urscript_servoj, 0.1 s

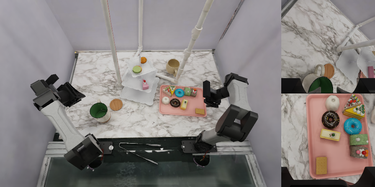R joints -25 84 66 -76 -27 -106, 235 -372 116, 13 44 -89, 98 -18 6, 46. L joints 40 61 69 -70 38 -2, 210 344 243, 68 -23 -69, 31 -77 56, 32. Camera -167 42 961, 49 -1 -87, -1 -100 0
servoj([-0.4395, 1.4741, 1.1553, -1.3229, -0.4711, -1.8565]) # right
rq_move(95) # right
servoj([0.7001, 1.0630, 1.2118, -1.2199, 0.6624, -0.0387]) # left
rq_move(144) # left

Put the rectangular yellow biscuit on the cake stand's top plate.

servoj([-0.4893, 1.4767, 1.0751, -1.2835, -0.4104, -1.9336]) # right
rq_move(97) # right
